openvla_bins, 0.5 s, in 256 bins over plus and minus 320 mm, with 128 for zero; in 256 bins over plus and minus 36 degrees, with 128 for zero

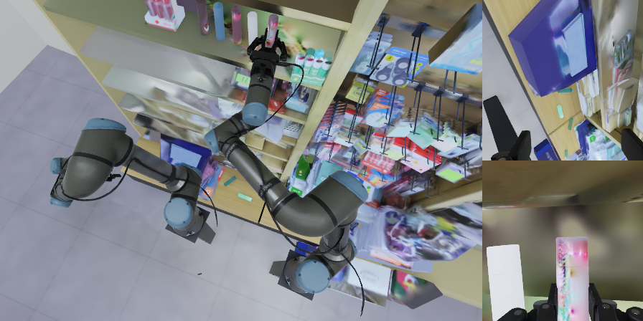R 103 -429 867, 21 -96 20, 98 20 -8, 31. L -628 42 1371, 58 4 81, 45 -85 -27, 88. Camera 1875, 0 -37 -93

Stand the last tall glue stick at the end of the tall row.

128 128 130 128 128 129 139 128 128 128 128 128 128 255
